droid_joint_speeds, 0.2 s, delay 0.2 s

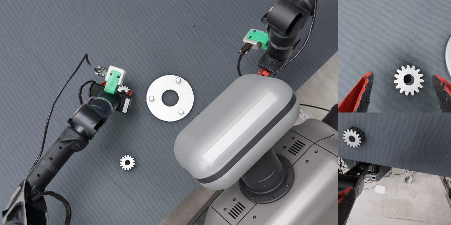R joints 30 114 -24 -1 -89 81, 175 -274 176, -20 2 -98, 18 -98 -6, 96. L joints -17 149 -69 37 52 -21, 437 48 64, 25 -51 -82, -90 -44 0, 63. Camera 151 125 1207, 12 -12 -99, -69 -72 0

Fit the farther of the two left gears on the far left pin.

[0.00, 0.00, 0.00, 0.00, 0.00, 0.00, 0.00, 0.02, 0.02, 0.00, 0.03, 0.01, -0.03, 0.34]
